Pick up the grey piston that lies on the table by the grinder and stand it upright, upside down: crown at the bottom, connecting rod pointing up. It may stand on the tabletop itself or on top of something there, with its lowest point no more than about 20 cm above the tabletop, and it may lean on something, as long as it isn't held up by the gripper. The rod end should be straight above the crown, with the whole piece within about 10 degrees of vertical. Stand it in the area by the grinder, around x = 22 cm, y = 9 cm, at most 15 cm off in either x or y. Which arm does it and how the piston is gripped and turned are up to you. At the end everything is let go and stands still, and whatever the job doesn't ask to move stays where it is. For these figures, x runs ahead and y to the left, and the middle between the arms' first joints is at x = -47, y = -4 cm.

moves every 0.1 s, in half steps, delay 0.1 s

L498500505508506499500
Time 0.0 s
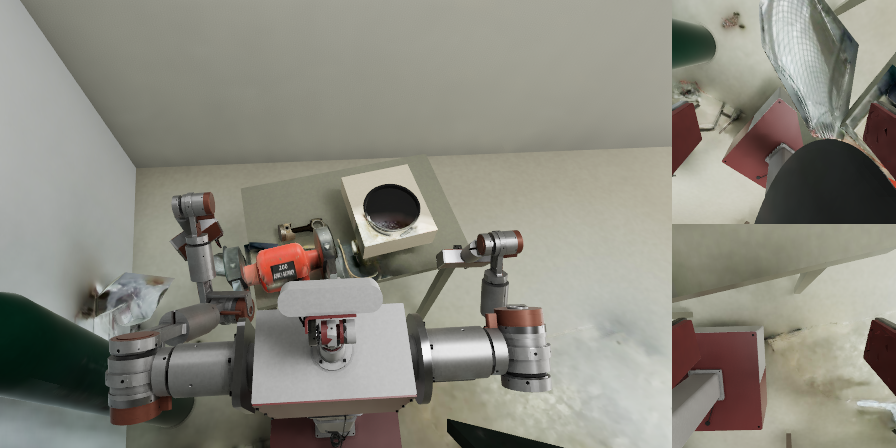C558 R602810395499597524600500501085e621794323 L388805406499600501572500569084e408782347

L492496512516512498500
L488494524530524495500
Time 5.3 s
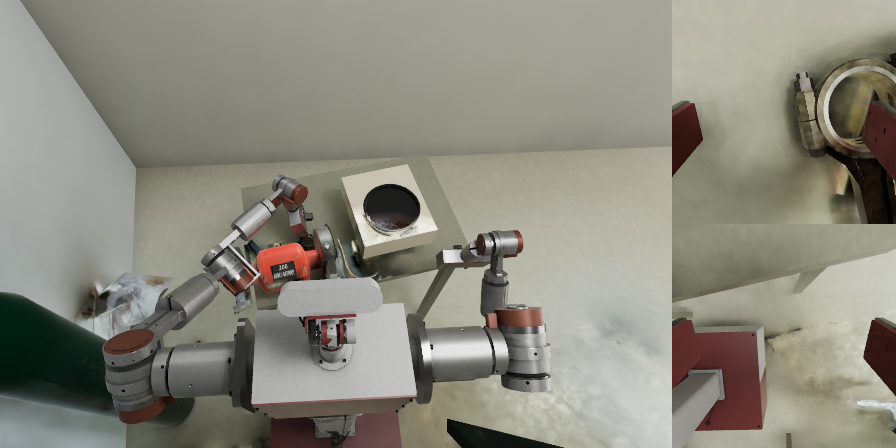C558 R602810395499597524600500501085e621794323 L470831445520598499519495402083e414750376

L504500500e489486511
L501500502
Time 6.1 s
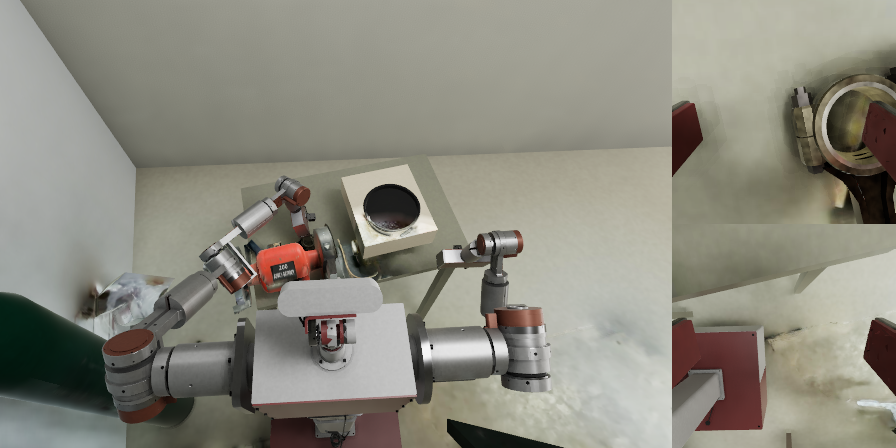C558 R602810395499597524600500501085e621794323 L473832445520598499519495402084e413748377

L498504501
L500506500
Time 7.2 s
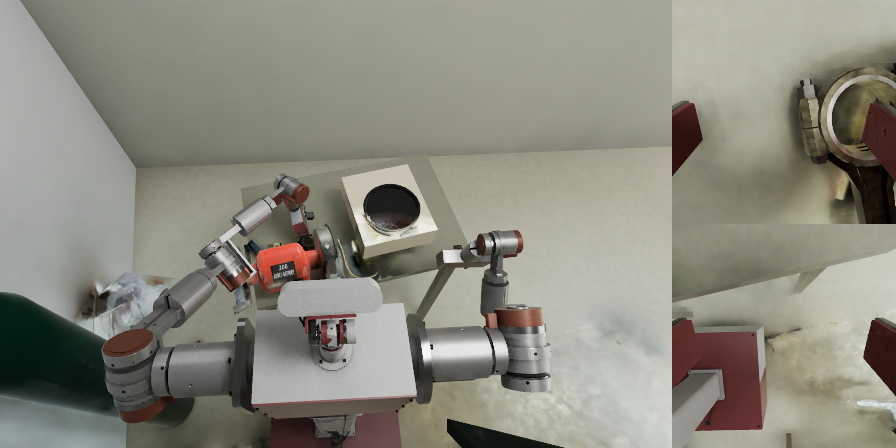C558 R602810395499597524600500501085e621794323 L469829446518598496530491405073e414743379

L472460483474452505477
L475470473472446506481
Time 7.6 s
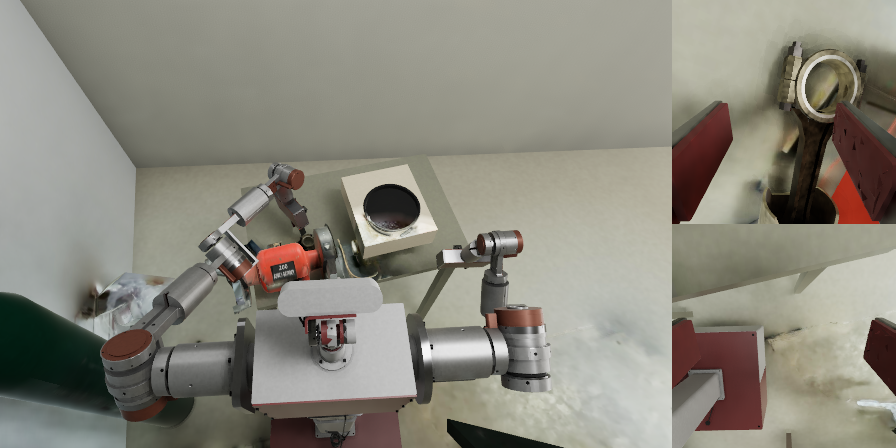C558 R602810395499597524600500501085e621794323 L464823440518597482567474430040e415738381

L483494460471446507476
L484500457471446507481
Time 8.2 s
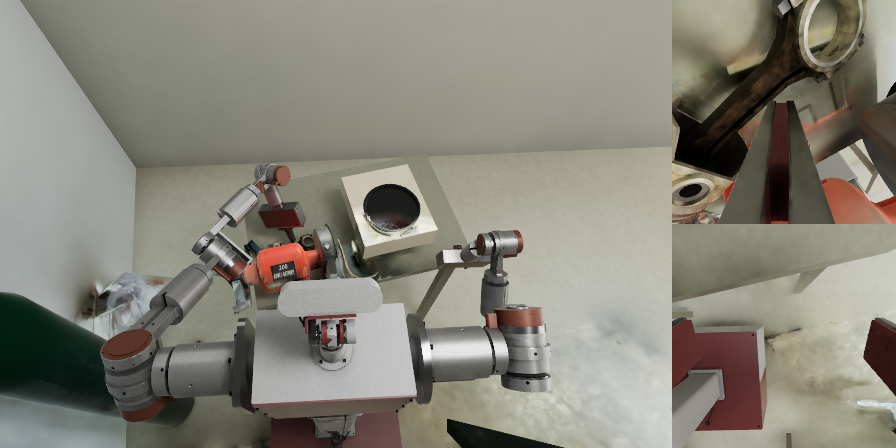C558 R602810395499597524600500501085e621794323 L460824426528589464595468496000e408743380

L506522470480464503500
L509524479484472502500
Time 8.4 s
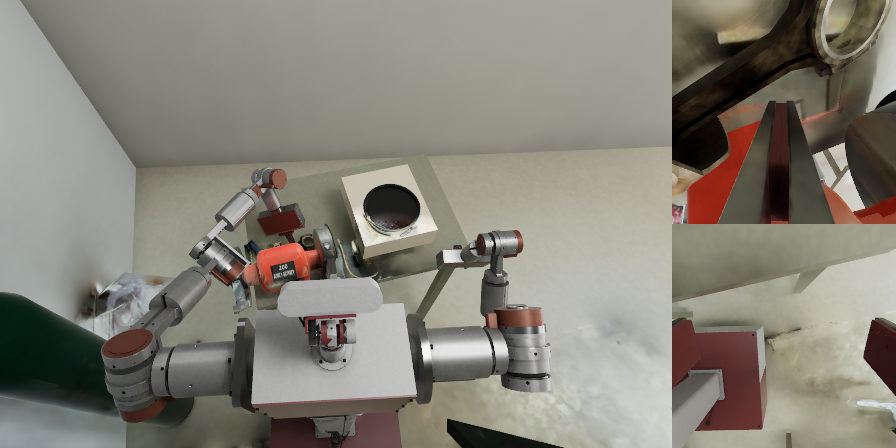C558 R602810395499597524600500501085e621794323 L461826423532586461595470513000e406746379

L508516488488480502500
L506510493494490502500
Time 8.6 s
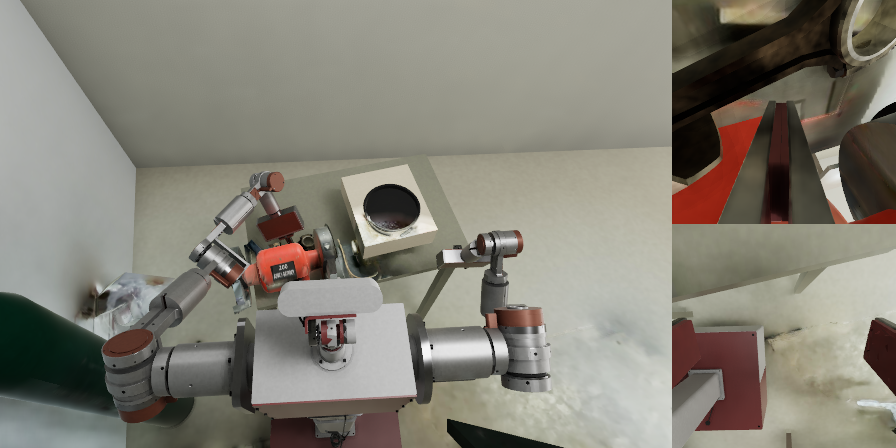C558 R602810395499597524600500501085e621794323 L461828421535585459594472522000e406748378

L505504496
hold
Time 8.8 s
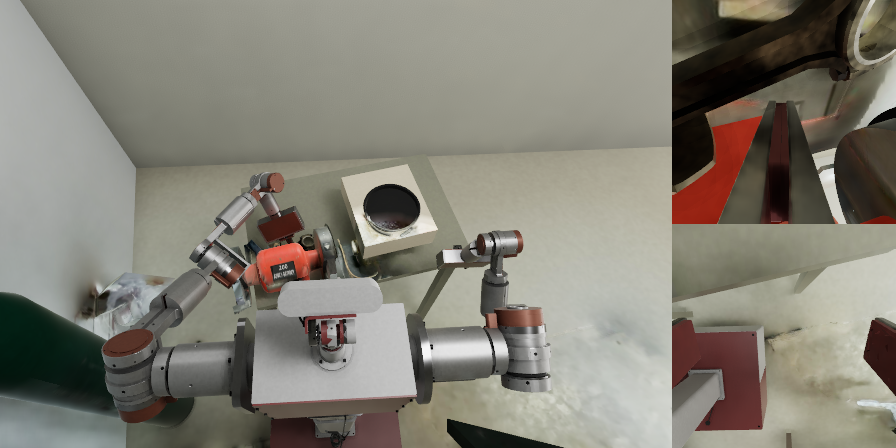C558 R602810395499597524600500501085e621794323 L462829421535584459593473524000e406748378

hold
hold
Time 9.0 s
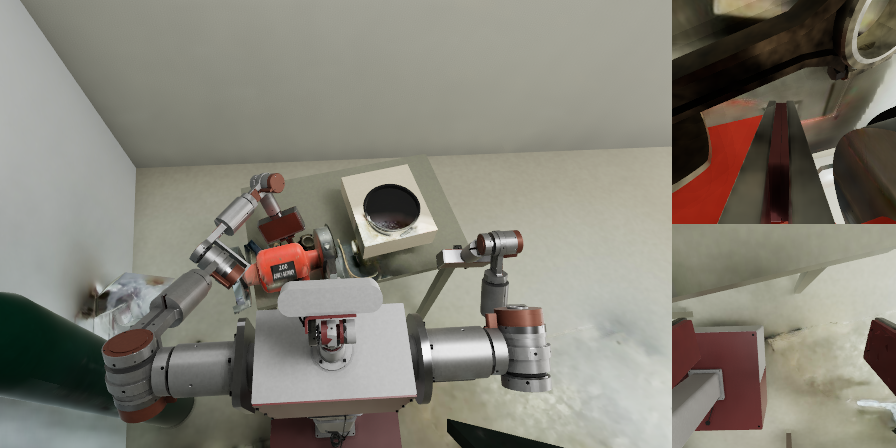C558 R602810395499597524600500501085e621794323 L462828421535584459593473524000e407748378

hold
L499506498502504506500
L498514494502506510500
L497516493502506512500
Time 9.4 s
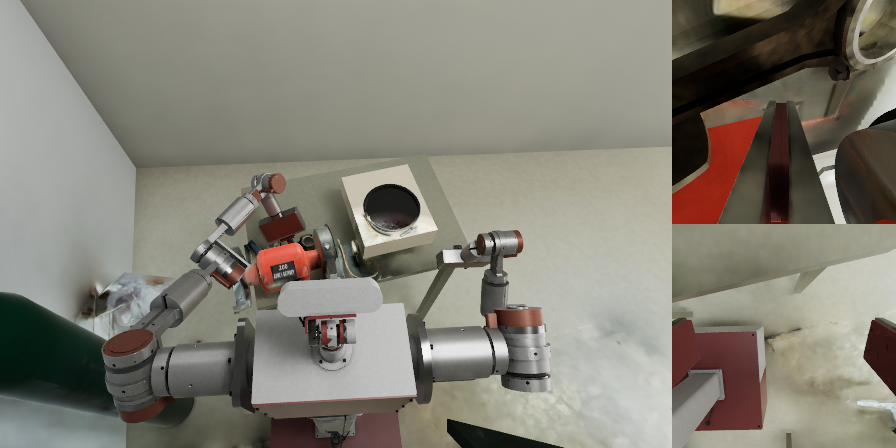C558 R602810395499597524600500501085e621794323 L462830420532585459594476522000e408748378

L497516493505508513500
L500512500505506509500
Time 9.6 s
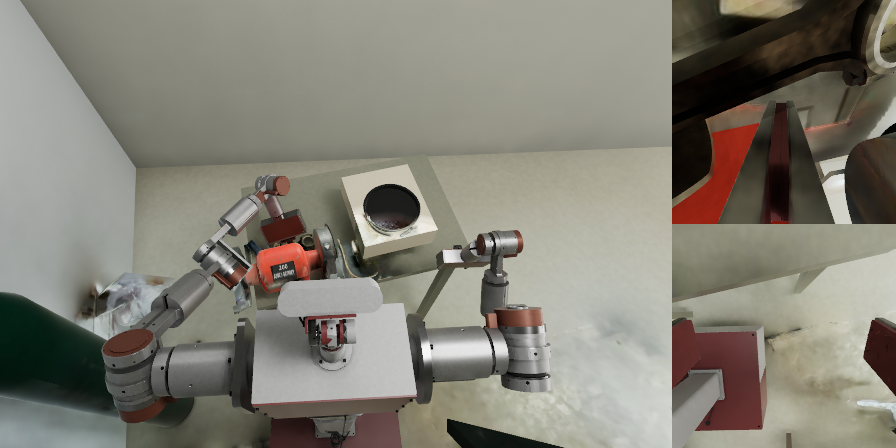C558 R602810395499597524600500501085e621794323 L462832420526588460596480519000e409748378

L501508508507502506500
L500508523513500506500
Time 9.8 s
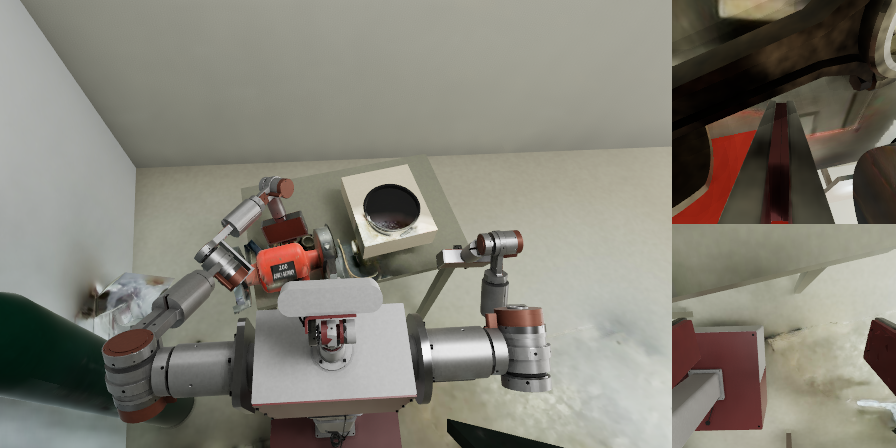C558 R602810395499597524600500501085e621794323 L461832420524589462597482518000e410748377

L497510537517500504500e491492505
L497510542517502506500e495486508
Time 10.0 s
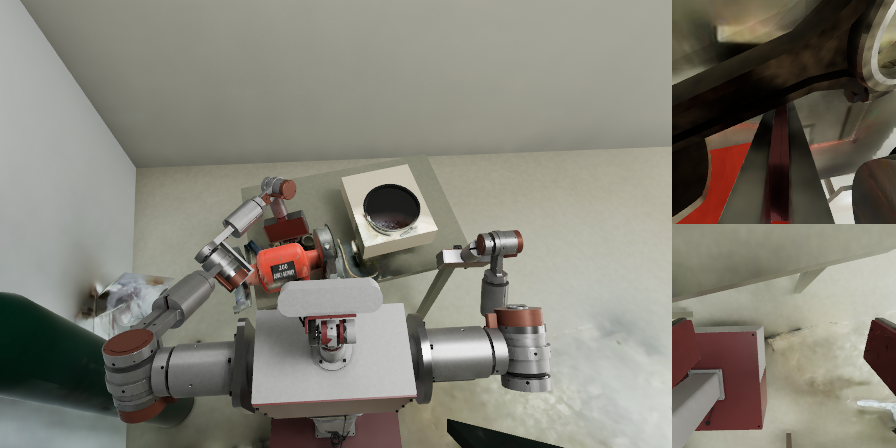C558 R602810395499597524600500501085e621794323 L463834424523592467597482516000e410748378

L492510546519500510500
L491506544519500512500
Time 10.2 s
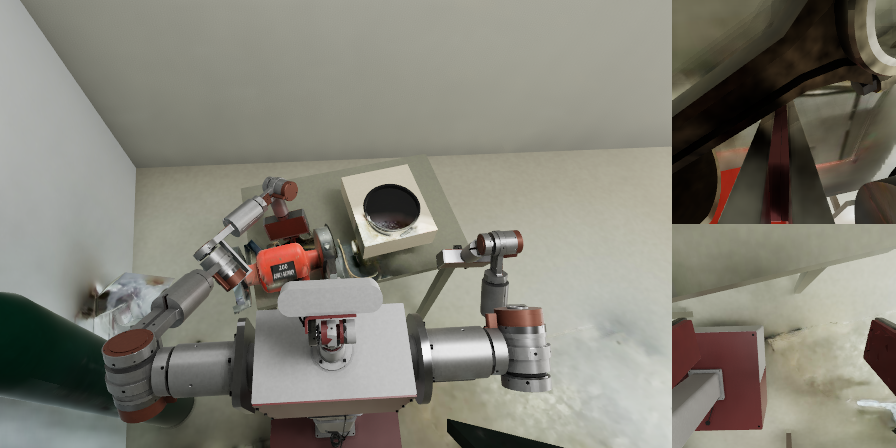C558 R602810395499597524600500501085e621794323 L461835429519595474598485516000e409747378

L488504541520502514500
L479504536516502515500
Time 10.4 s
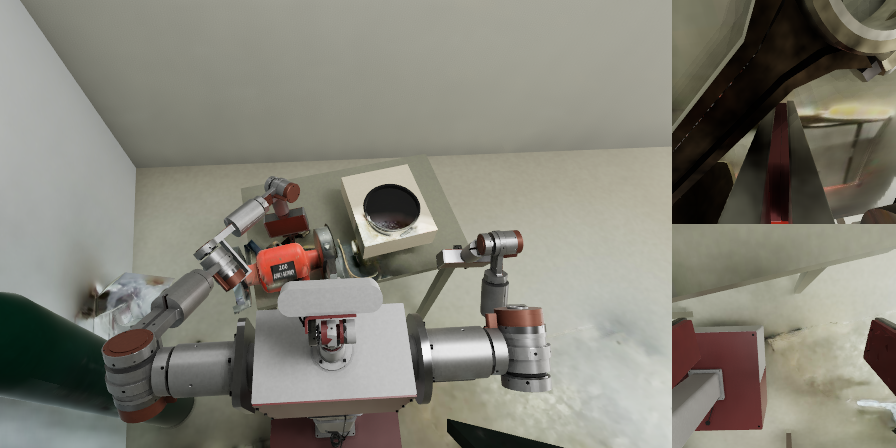C558 R602810395499597524600500501085e621794323 L460835434513597481598489514000e410747378

L475502529512502515500
L476500522509502512500
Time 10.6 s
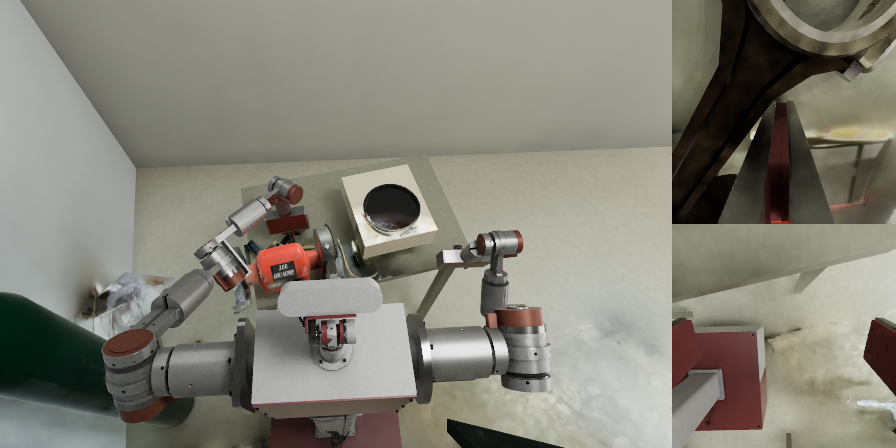C558 R602810395499597524600500501085e621794323 L457836436508599485599494513000e410746378

L480500514506502511500
L486502508503502507500
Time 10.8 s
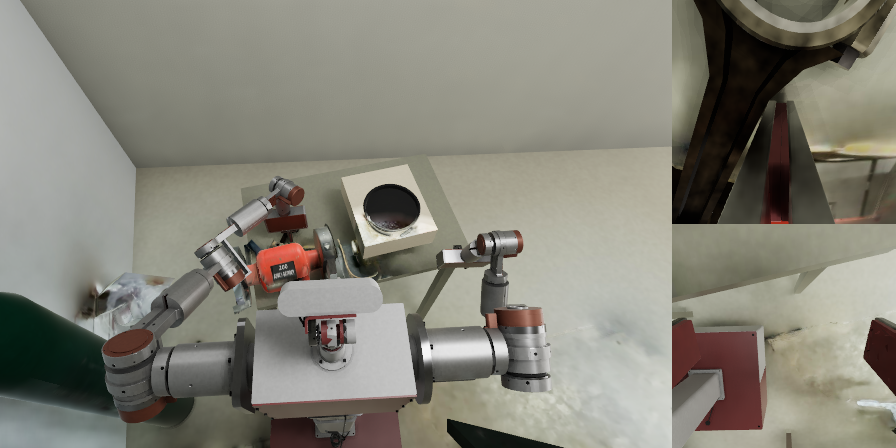C558 R602810395499597524600500501085e621794323 L455836438504599488599497512000e410746379

L491502504502500506500
L497490503501502504500
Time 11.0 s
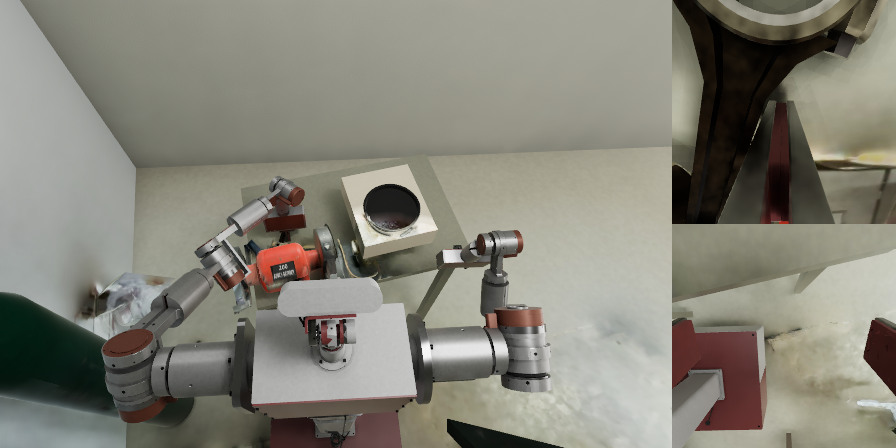C558 R602810395499597524600500501085e621794323 L453836439502599489599500512000e411745379

L503478501501504504500
L501456497503508507500
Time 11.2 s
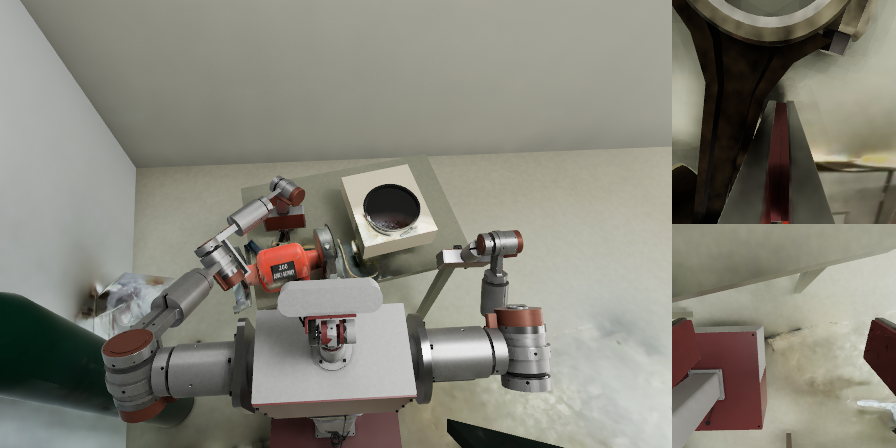C558 R602810395499597524600500501085e621794323 L454834439500599489599501511000e410745379

L498438494504512511500e495506498
L485436495507512512524e488512496
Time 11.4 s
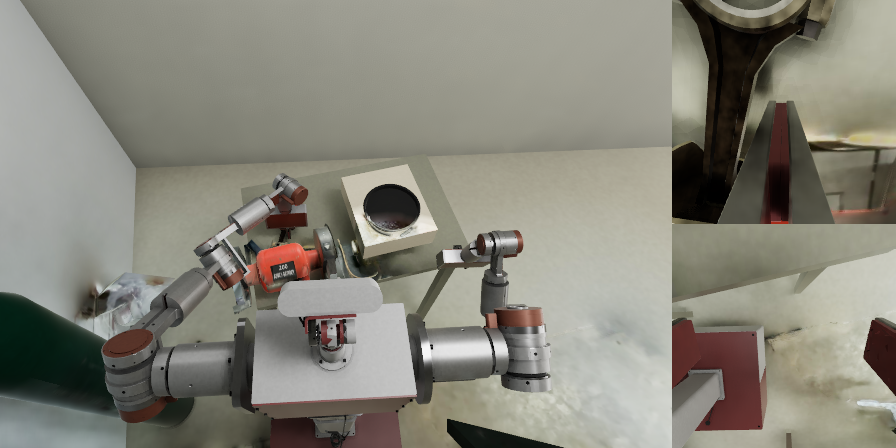C558 R602810395499597524600500501085e621794323 L453827439495599491600505506000e410745379

L476442494506510511524
L472458494504508509535
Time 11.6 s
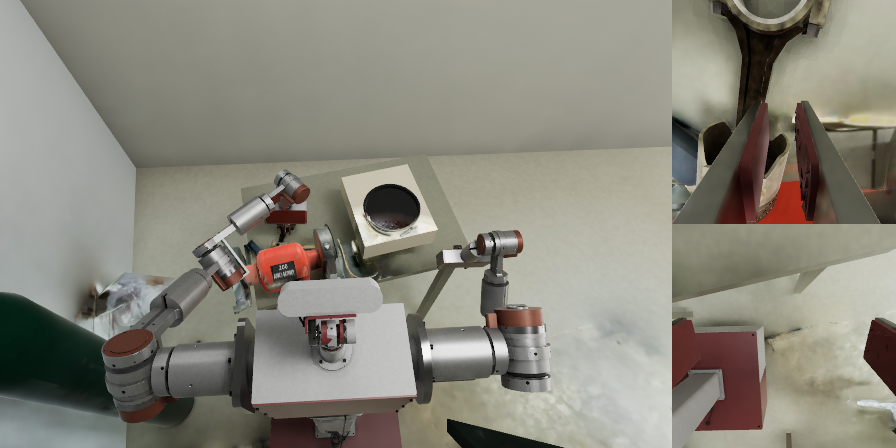C558 R602810395499597524600500501085e621794323 L452820438491599494600509502024e408746379

L472470494503506507524
L483482494502504506506
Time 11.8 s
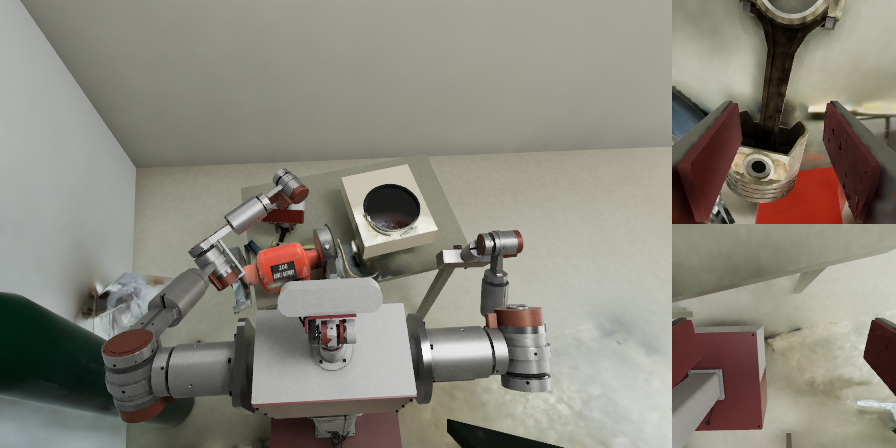C558 R602810395499597524600500501085e621794323 L449817437488599495599512499048e405746379

L488492496e499516492
L495496498e503514492
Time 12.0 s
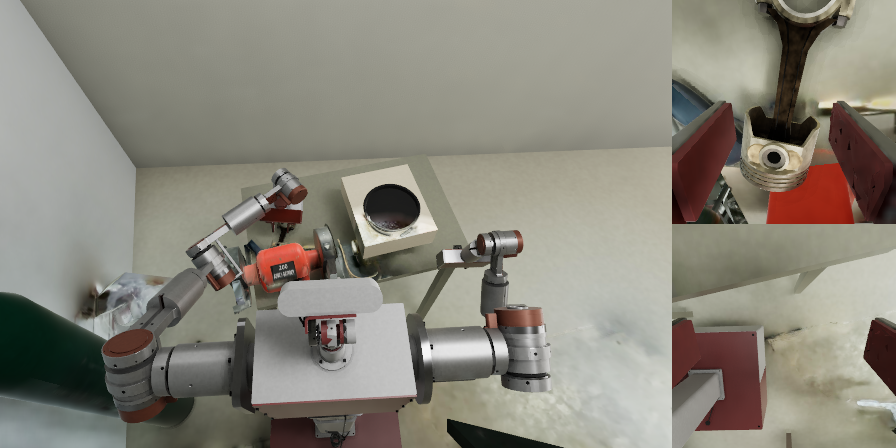C558 R602810395499597524600500501085e621794323 L446816437486599496599514499048e404747379

hold
hold
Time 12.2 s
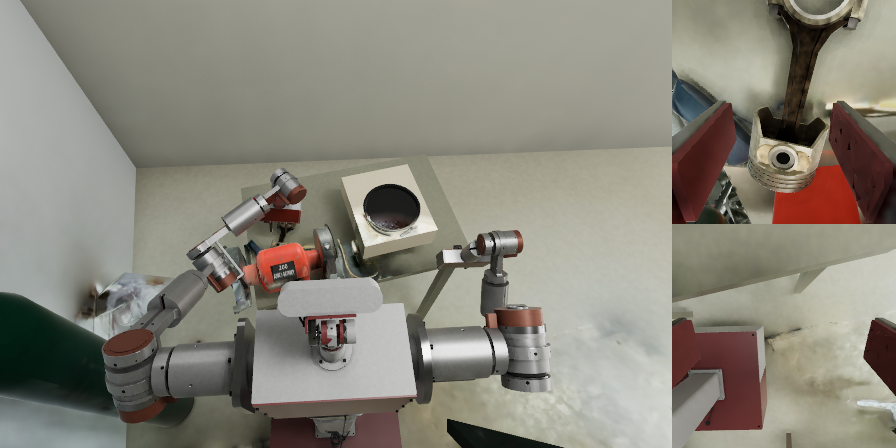C558 R602810395499597524600500501085e621794323 L446816437486599496599514500048e404748378

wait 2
L501504502499508503500
L501510502498514505500
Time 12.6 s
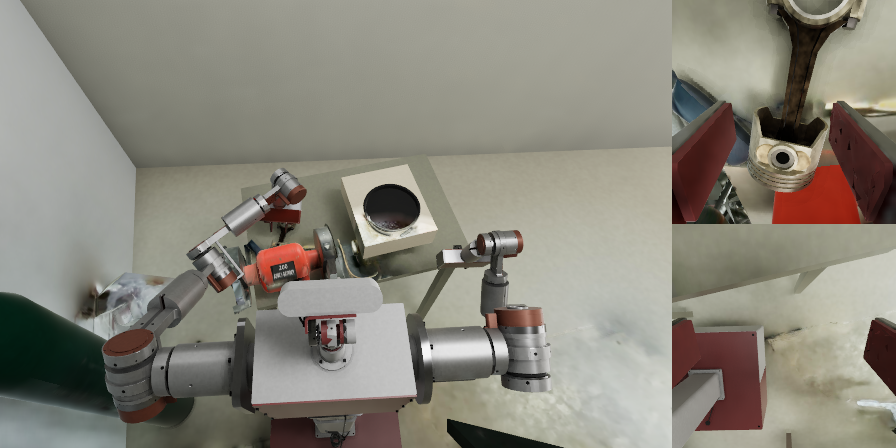C558 R602810395499597524600500501085e621794323 L446816437485599495599515497048e405747378

L503532501495518508500
L503552503491524510500
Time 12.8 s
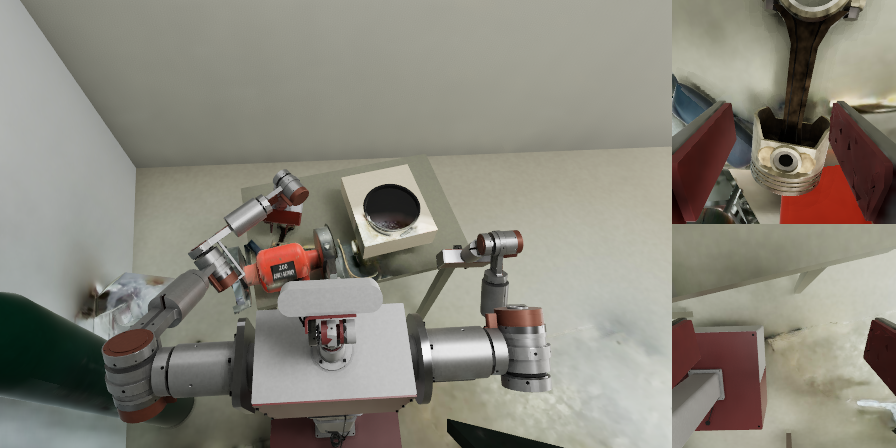C558 R602810395499597524600500501085e621794323 L446819437482598494598517489048e408747379

L503558501494516507500
L502560499498508505500e537518486
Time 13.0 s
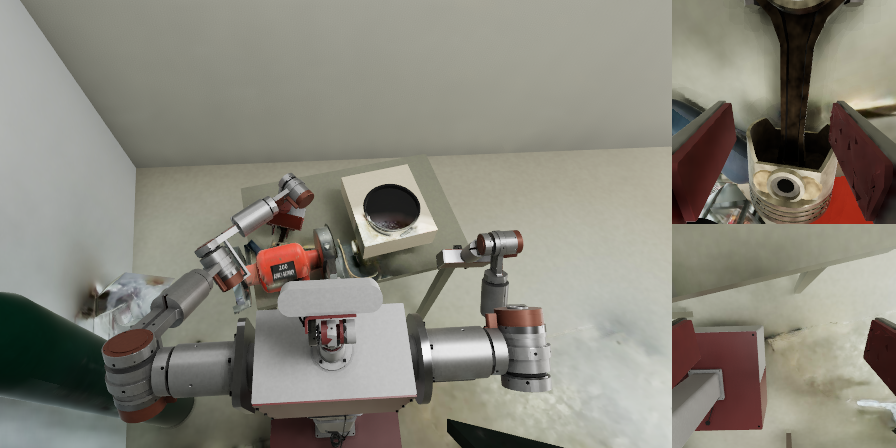C558 R602810395499597524600500501085e621794323 L447826437479598493596519482048e413746378

L502550499e532520484
L503540497
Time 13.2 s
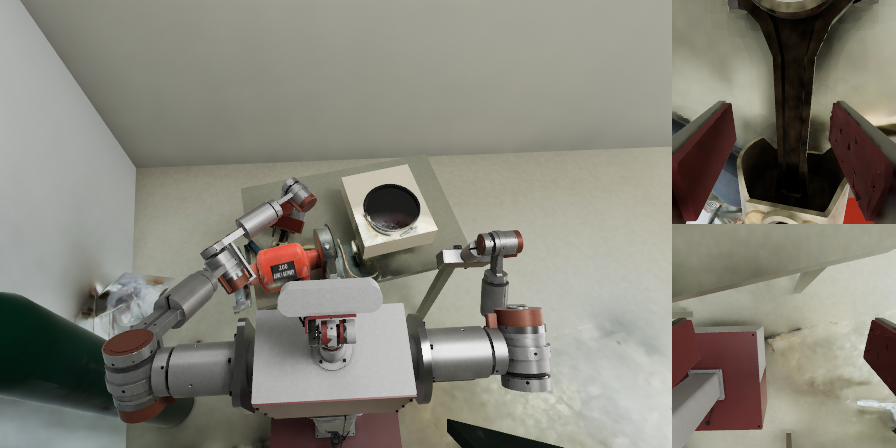C558 R602810395499597524600500501085e621794323 L447832437477597493596521480048e416748377

L500526500
L500516500
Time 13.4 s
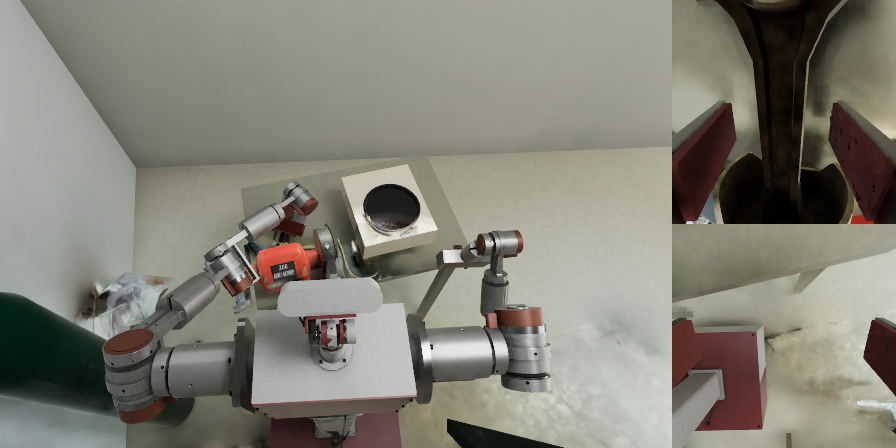C558 R602810395499597524600500501085e621794323 L447834437477597493596521480048e417748376

L502508499500502500460
L500502500500502500460
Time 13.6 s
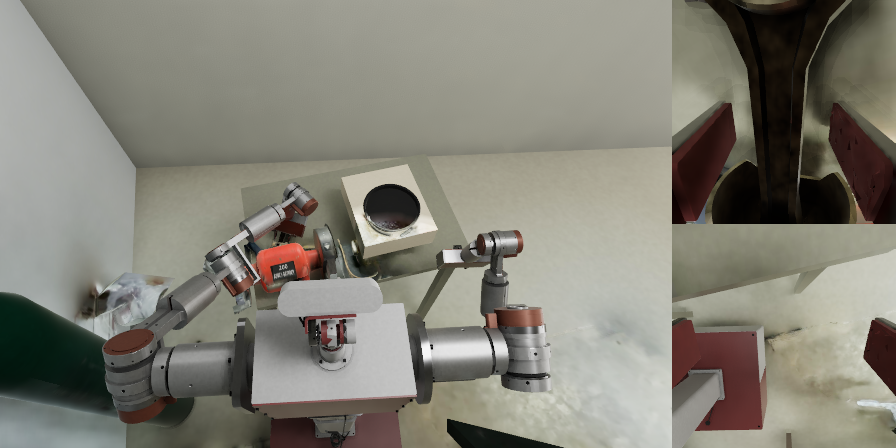C558 R602810395499597524600500501085e621794323 L447835437477597493596521479028e418748376

L500500500500500500472
L500500500500500500478
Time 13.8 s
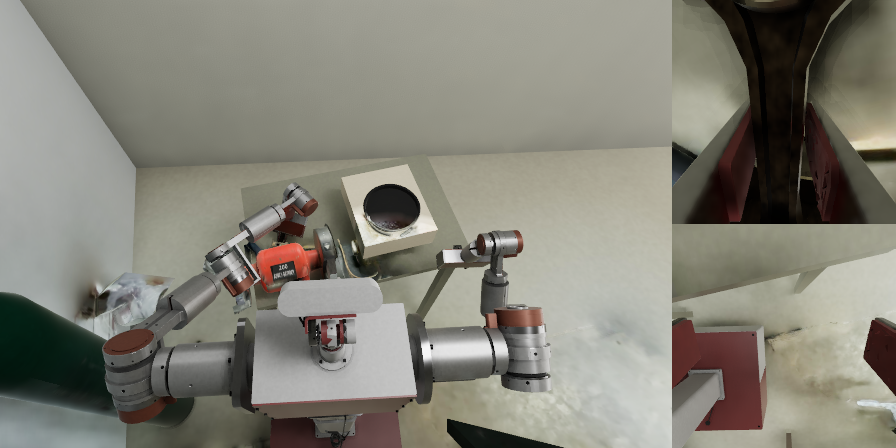C558 R602810395499597524600500501085e621794323 L447835437477597493596521479023e418748376

L500500500500500500478
L500500500500500500478
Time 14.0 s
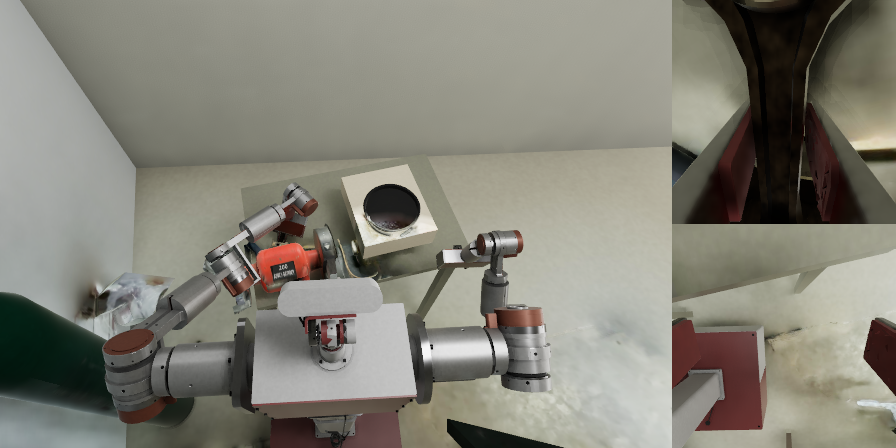C558 R602810395499597524600500501085e621794323 L447835437477597493596521479023e418748376

L494490507
L489478515499502498490
L483454528495510493490
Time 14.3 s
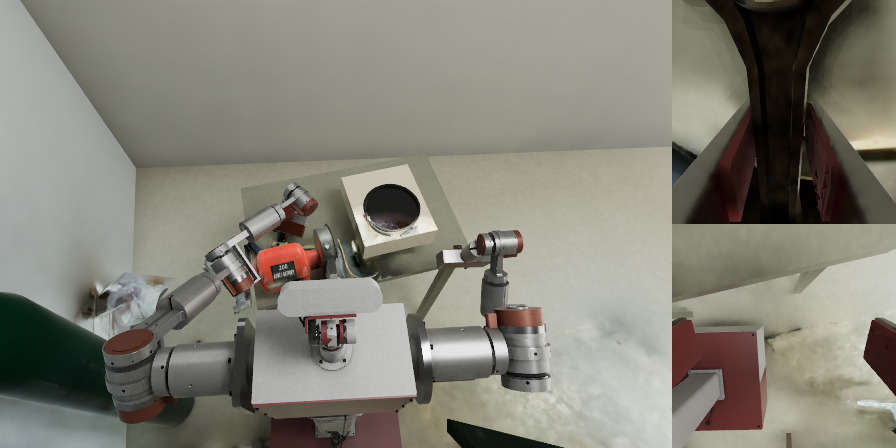C558 R602810395499597524600500501085e621794323 L447834438478597493596520478023e417747377

L474432540491516488490
L476426545492524478490
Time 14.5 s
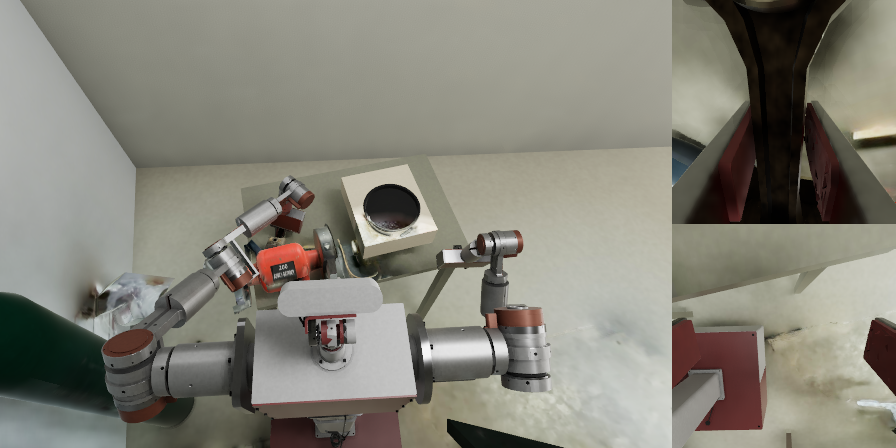C558 R602810395499597524600500501085e621794323 L444827442482598491595514471023e415742380

L481426546494530468490
L479434542501530463490
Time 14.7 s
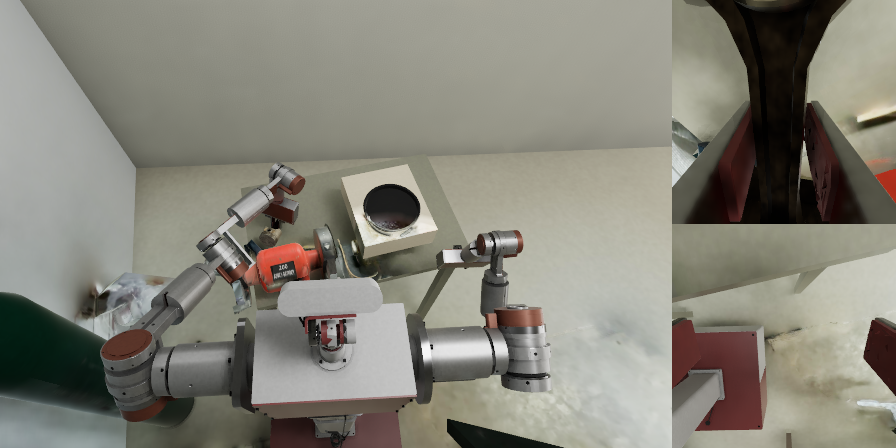C558 R602810395499597524600500501085e621794323 L442819447493599489591502459023e410738382

L484440536505532457490
L482450530507530457490
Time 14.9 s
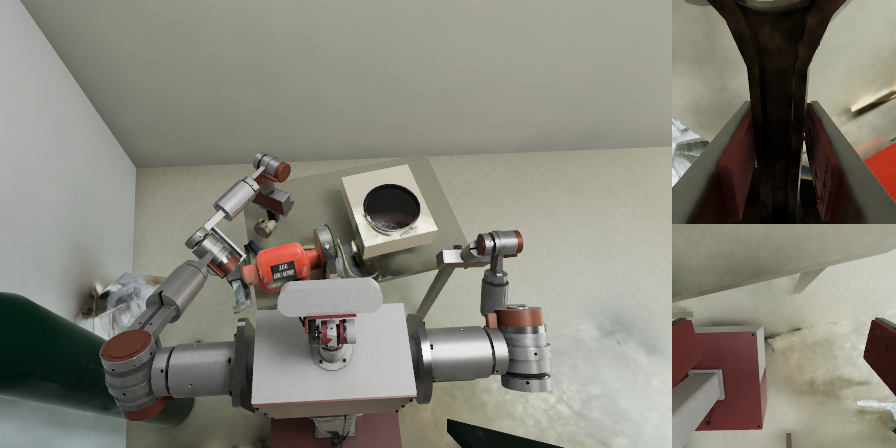C558 R602810395499597524600500501085e621794323 L440813450508599491584488447023e401737383

L485452529511528455490
L487458528515528454490
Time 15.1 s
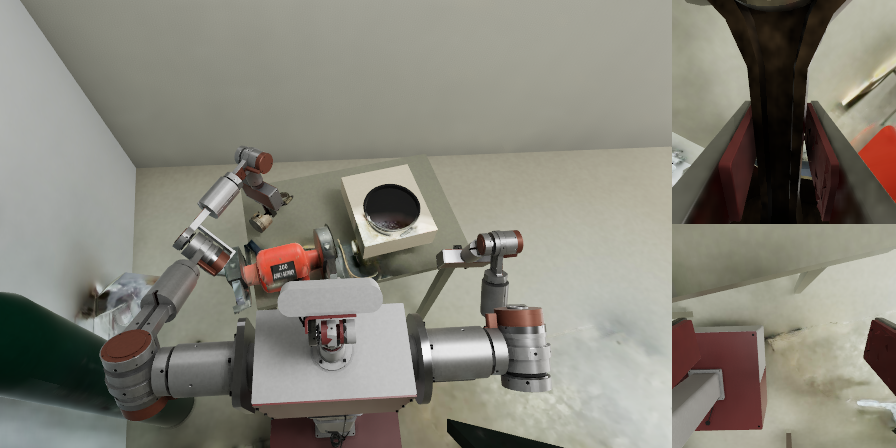C558 R602810395499597524600500501085e621794323 L439808454524597493574477437023e393738382

L489462528517526453490
L488464526520524452490
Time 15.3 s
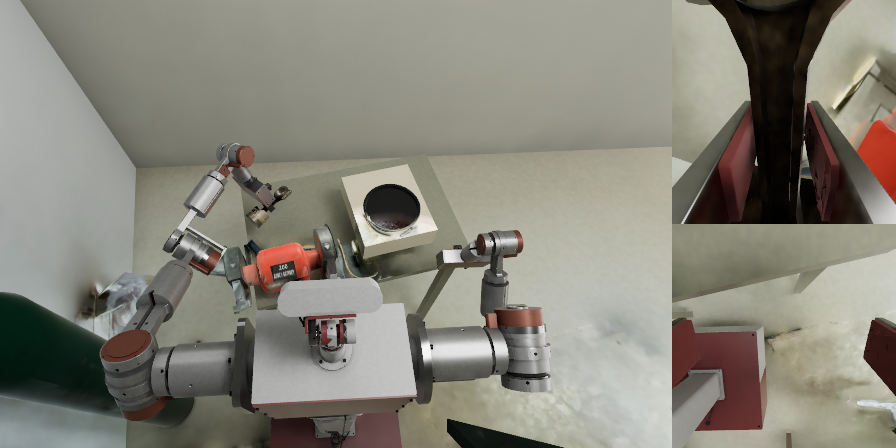C558 R602810395499597524600500501085e621794323 L438804457541591495561469427023e387739381

L488466524523524453490
L490470523528522455490
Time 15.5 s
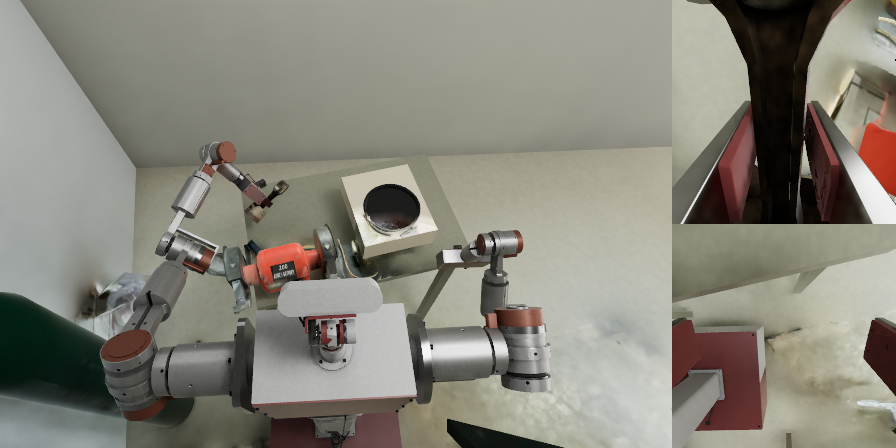C558 R602810395499597524600500501085e621794323 L437800459557582498547466419023e382740380

L490470525531518456490
L487478522533514462490
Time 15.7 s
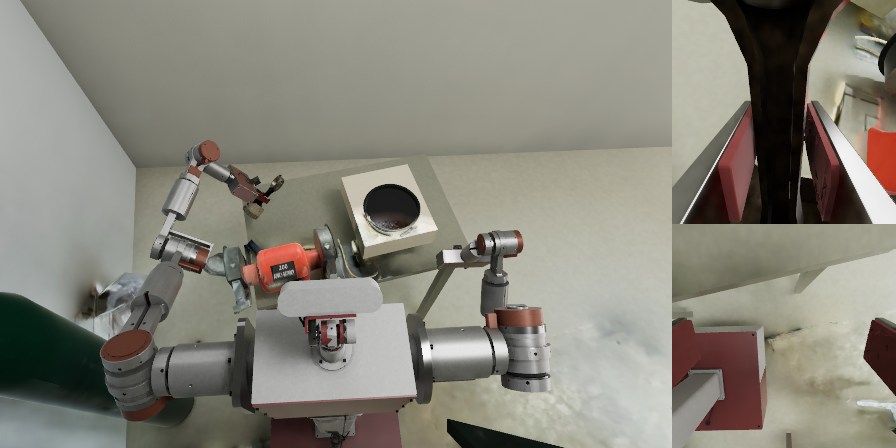C558 R602810395499597524600500501085e621794323 L436797462570571503534469411023e378741378

L489482521535512468490
L489486517529506476490e493530481
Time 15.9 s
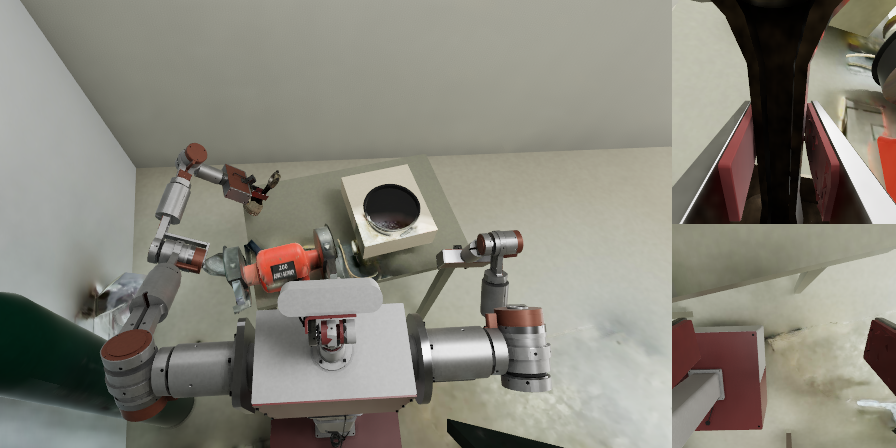C558 R602810395499597524600500501085e621794323 L435795464579561508526478406023e377744377

L492490514526500484490
L495498508520500490490
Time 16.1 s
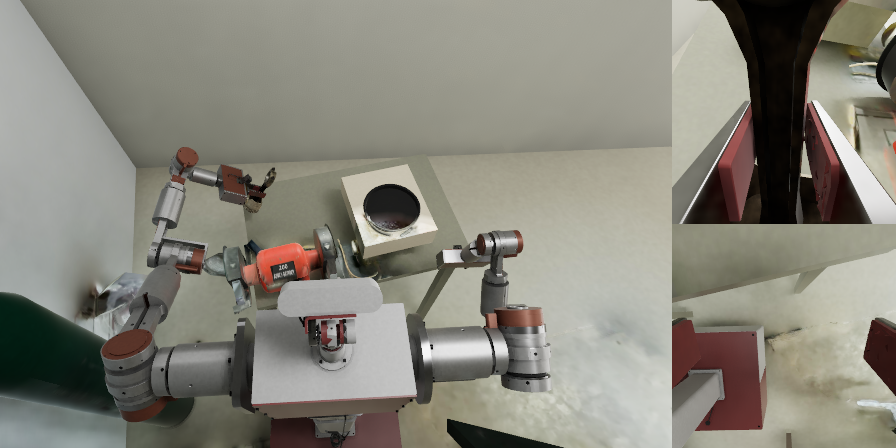C558 R602810395499597524600500501085e621794323 L433794466582555514525487404023e376747374

L496500506511498496490
hold
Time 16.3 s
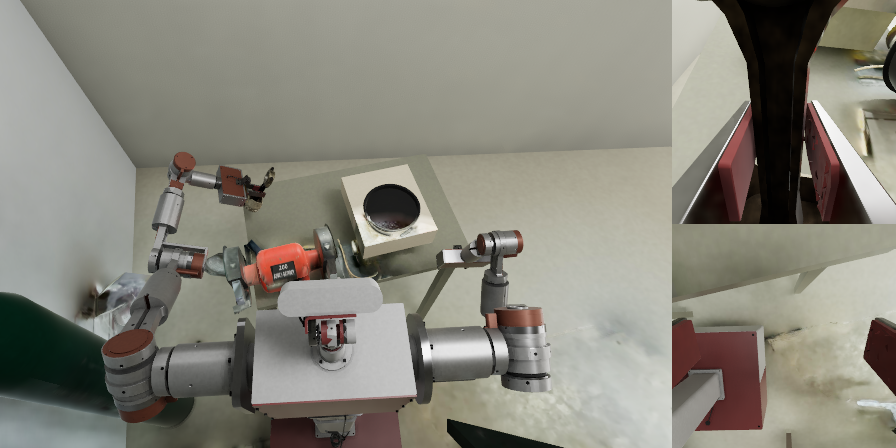C558 R602810395499597524600500501085e621794323 L434794467583553517525490404023e375750373

hold
hold
